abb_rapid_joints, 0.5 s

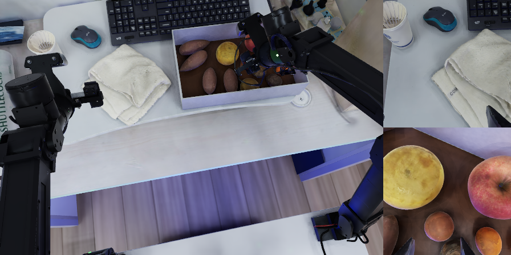R joints 17 109 88 -35 -2 -5, 468 -153 119, 47 18 -86, 37 -93 1, 38. L joints 3 76 65 -27 3 3, 407 308 217, 75 -3 -67, -3 -100 0, 87. Camera 73 93 821, 31 -6 -95, -18 -98 1
T_ROB_R: MoveAbsJ [17.0,109.1,87.9,-35.3,-1.6,-4.5], vmax, fine, tool0;
T_ROB_R: g_MoveTo 38.2;
T_ROB_L: MoveAbsJ [3.4,76.2,65.4,-27.2,2.9,2.9], vmax, fine, tool0;
T_ROB_L: g_MoveTo 87.0;

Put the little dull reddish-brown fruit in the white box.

T_ROB_R: MoveAbsJ [16.4,95.8,92.7,-54.0,-1.8,-4.8], vmax, fine, tool0;
T_ROB_R: g_MoveTo 87.8;
T_ROB_L: g_MoveTo 87.4;
